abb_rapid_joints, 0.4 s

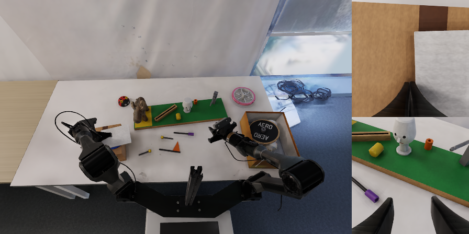R joints 27 72 -19 -13 -17 6, 282 -146 141, 74 42 -52, 54 -84 9, 41. L joints 41 80 -46 -13 49 38, 221 450 113, 25 3 -97, 20 -98 2, 0. Camera -196 46 966, 55 1 -84, 0 -100 -1
T_ROB_R: MoveAbsJ [26.7,71.6,-19.1,-13.2,-16.7,5.5], vmax, fine, tool0;
T_ROB_R: g_MoveTo 40.8;
T_ROB_L: MoveAbsJ [40.6,80.2,-46.1,-13.3,49.1,38.2], vmax, fine, tool0;
T_ROB_L: g_MoveTo 0.0;

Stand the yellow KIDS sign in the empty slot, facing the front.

T_ROB_R: MoveAbsJ [44.0,89.6,-24.1,-3.8,-38.6,-25.3], vmax, fine, tool0;
T_ROB_R: g_MoveTo 41.9;
T_ROB_L: MoveAbsJ [38.8,79.1,-45.6,-12.1,48.6,36.1], vmax, fine, tool0;
